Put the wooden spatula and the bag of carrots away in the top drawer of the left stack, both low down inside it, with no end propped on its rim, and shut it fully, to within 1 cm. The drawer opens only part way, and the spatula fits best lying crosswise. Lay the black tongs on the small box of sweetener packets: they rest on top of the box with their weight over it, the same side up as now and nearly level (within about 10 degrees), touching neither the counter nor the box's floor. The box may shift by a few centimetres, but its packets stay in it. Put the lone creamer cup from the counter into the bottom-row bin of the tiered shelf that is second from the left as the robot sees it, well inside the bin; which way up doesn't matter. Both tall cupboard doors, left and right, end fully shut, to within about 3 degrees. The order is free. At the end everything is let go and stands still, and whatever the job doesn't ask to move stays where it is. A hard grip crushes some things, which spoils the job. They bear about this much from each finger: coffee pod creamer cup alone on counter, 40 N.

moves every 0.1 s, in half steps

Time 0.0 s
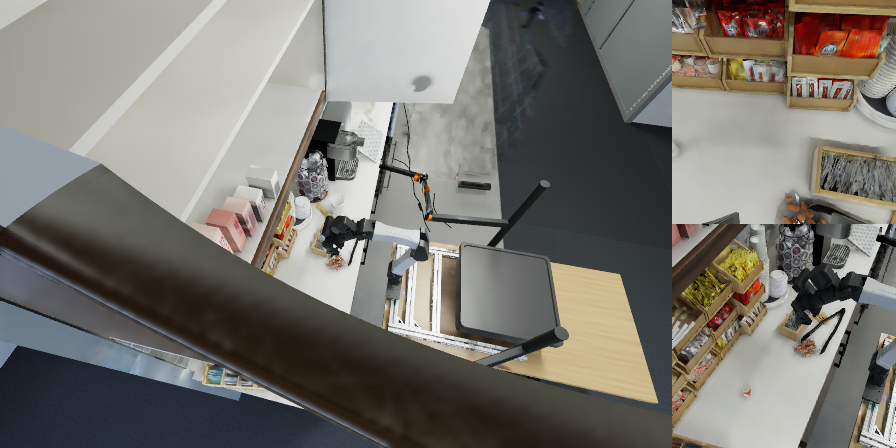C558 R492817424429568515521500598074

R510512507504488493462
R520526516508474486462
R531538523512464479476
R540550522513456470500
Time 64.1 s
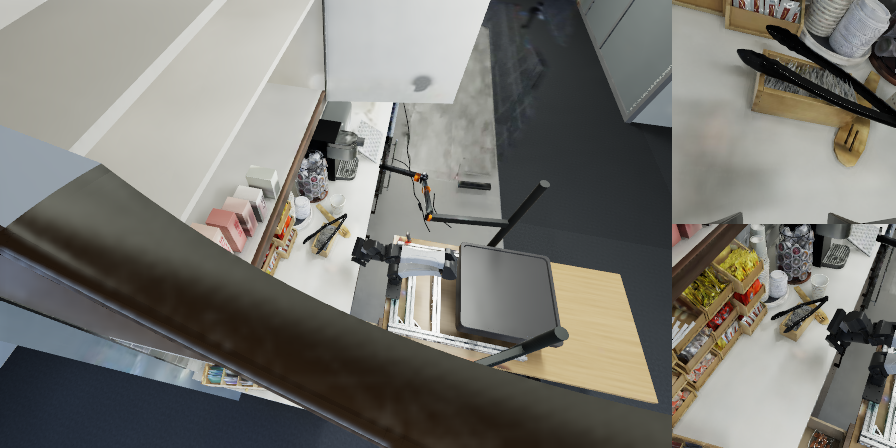C558 R527852433434559546535470589068

R484504543495512524500
R482508549497514526500
R475508553498516530500
R479508544497514526500
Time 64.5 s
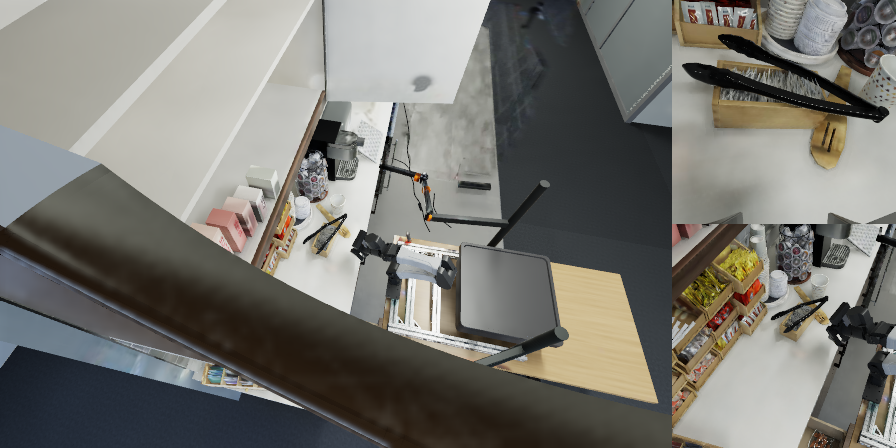C558 R527854444436553555550476583068

R479510552497518526500
R473506559497520532500
R478502550498518530500
R479506550498518530500
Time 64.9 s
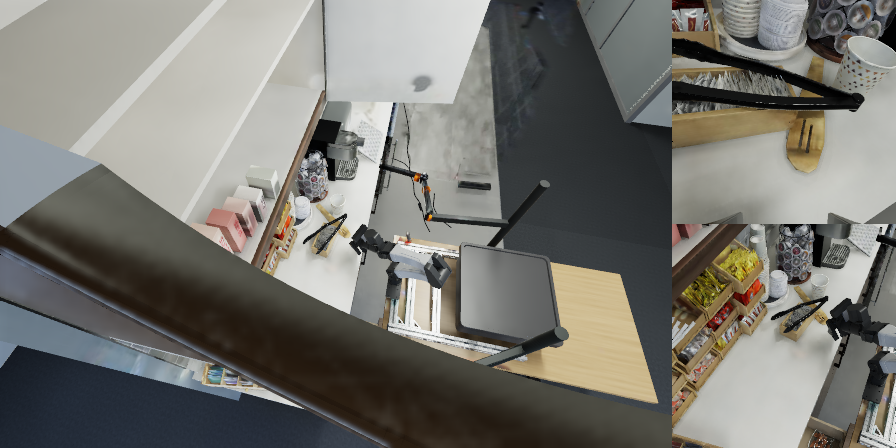C558 R527858453440551562563482576068

R477500545499516531500
R475496551501518534500
R479494536503514526500
R484494529502512523500
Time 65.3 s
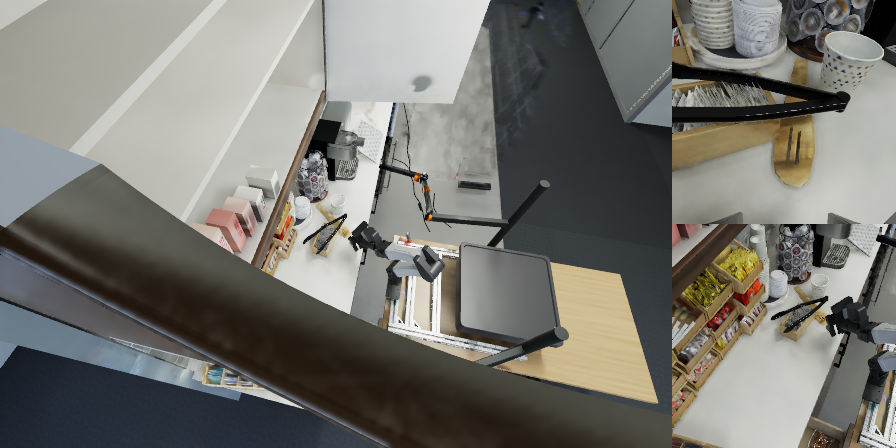C558 R525861460441546566571489570068

R484486527504510524500
R488492528502510521500
R492498523501510517500
R491498516500508515500
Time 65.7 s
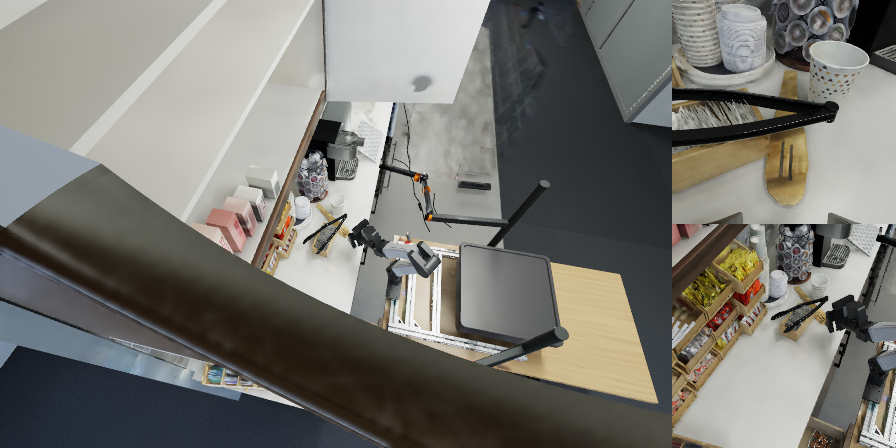C558 R524861464442542570575494566068

R494498515500508515500
R498500516501508513500
R499500518501508513500
R499500512501506511500
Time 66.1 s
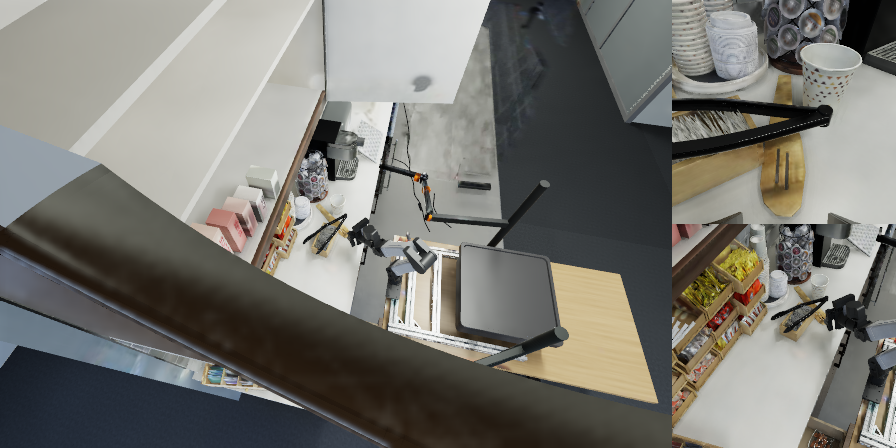C558 R523861467443540572578497563068

R499498504500504508500
R498496499500502506500
hold
hold
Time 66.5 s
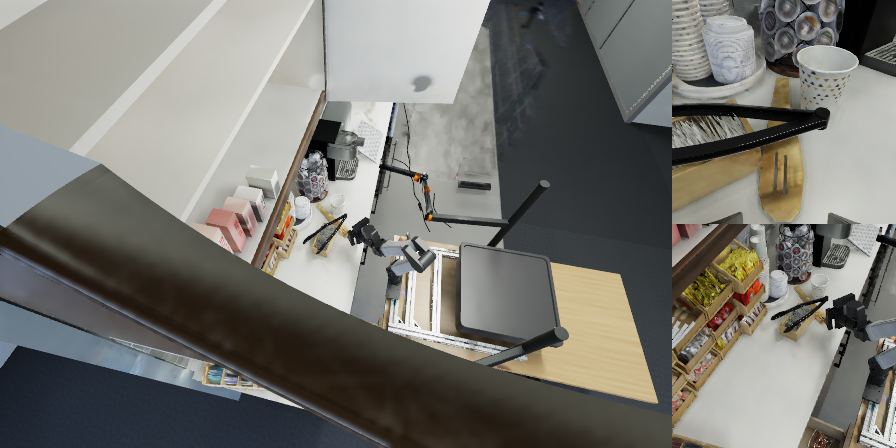C558 R523861468443538573578499562068

hold
R501502496
R503502497
hold
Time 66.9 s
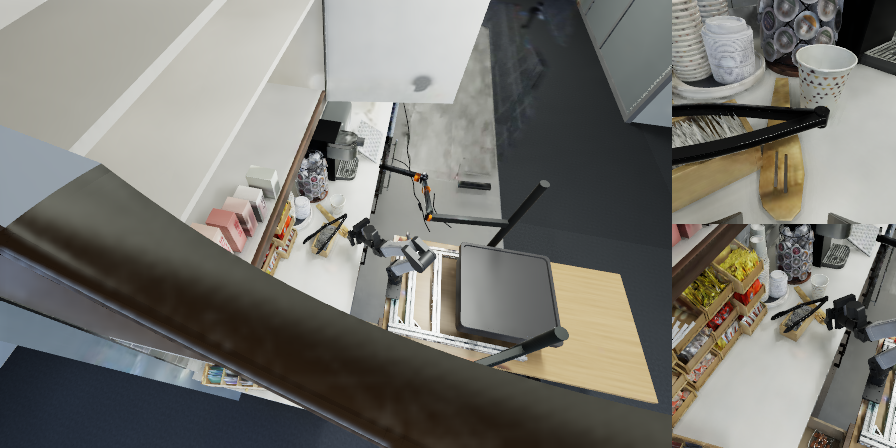C558 R523861467443538573579500562068

hold
R500496500
R500496500
hold
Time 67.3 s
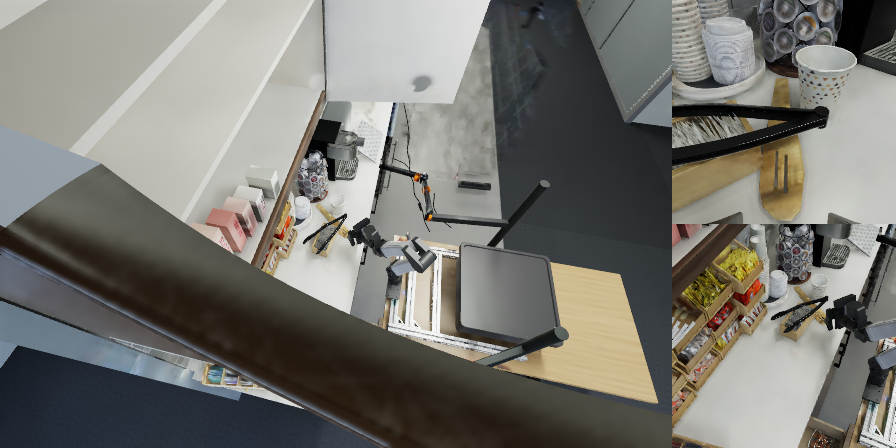C558 R523861467443538573579500562068

hold
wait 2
R485522516
R472540532
R466550540
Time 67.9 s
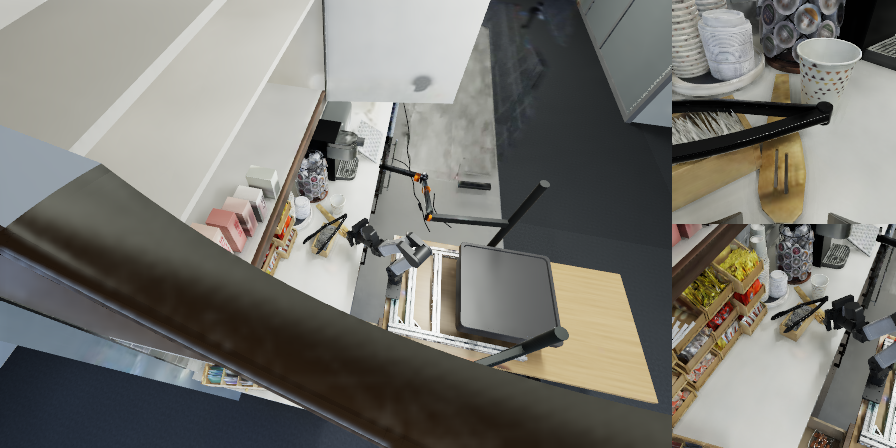C558 R522867468444542572579499562068

R471524535
R463488543513498512500
R457474548516498515500
R458490544513496512500
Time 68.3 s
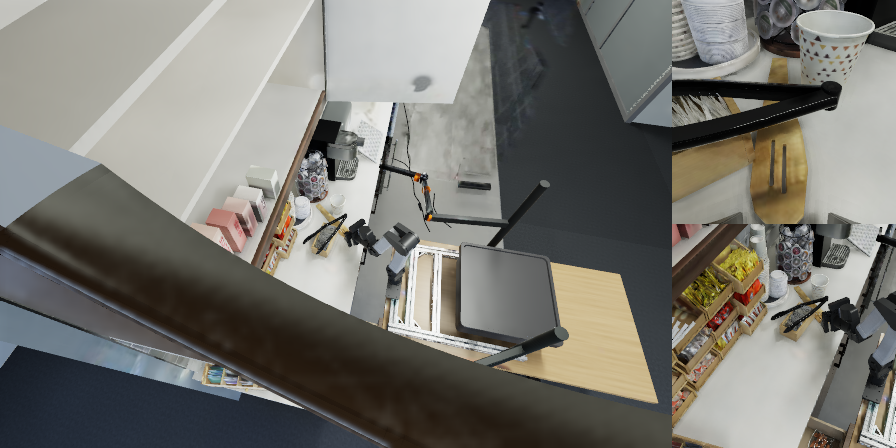C558 R519873472445542572579499561068

R468498532508496509500
R473498528509496507500
R472494525509496507500
R472494525507496506500
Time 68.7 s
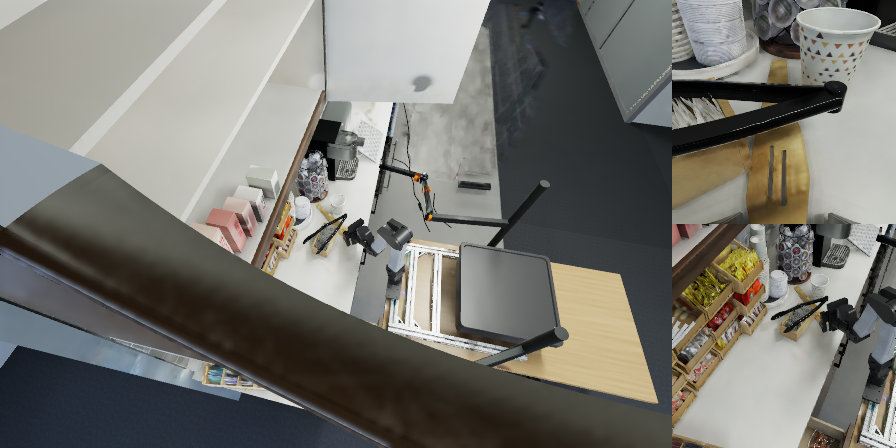C558 R518875475444540573579500561068

R474498524505496504500
R477502521
R481504517
R484504512
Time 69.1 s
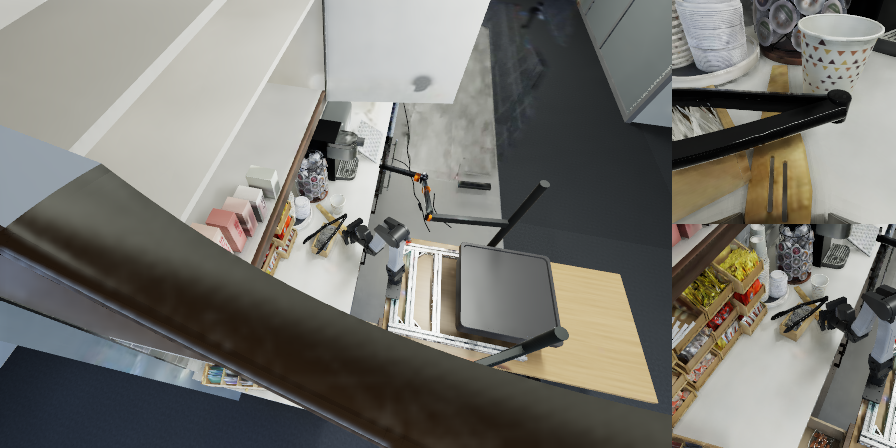C558 R516875477443538573579500561068

R487504509
R490504507
R490504507
R490504507
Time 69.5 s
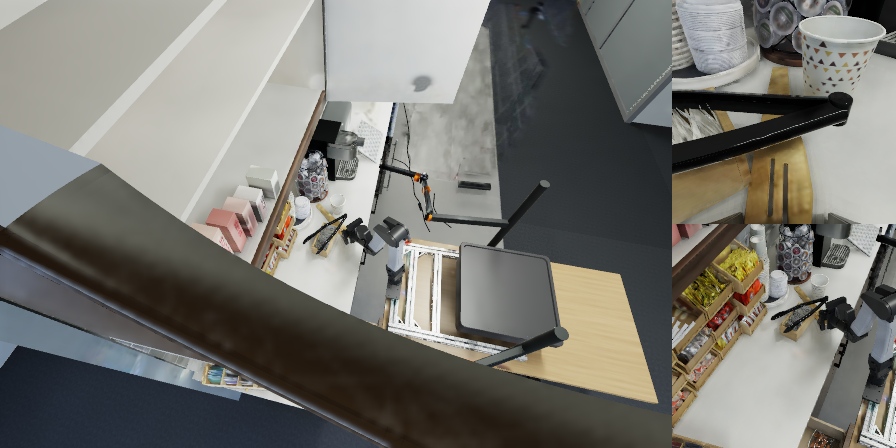C558 R515875478443537573579500561068

R492504506
R496504501
R500504500
R501504498
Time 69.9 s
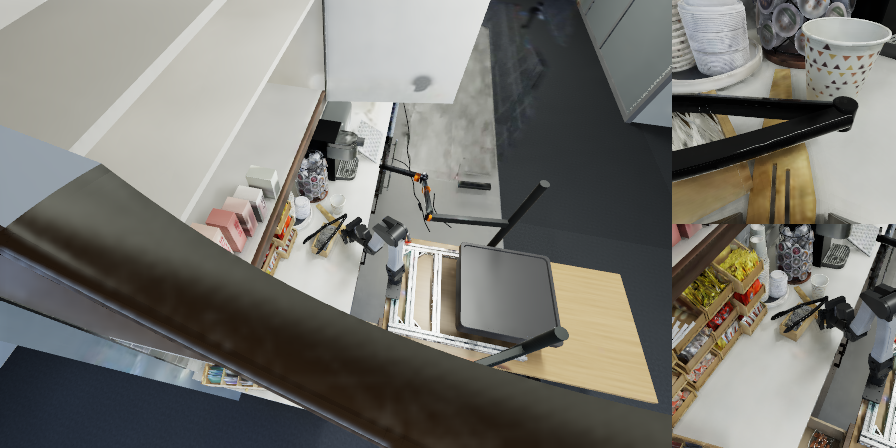C558 R514875478442537573578500562068

R501504498
R502504499
R502504499
R502504499
R502504499
R502504499
R501504498
R501504498
R501504498
hold
R501504498
hold
R501504498
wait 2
R501504498498500499460
R501504498498500499460
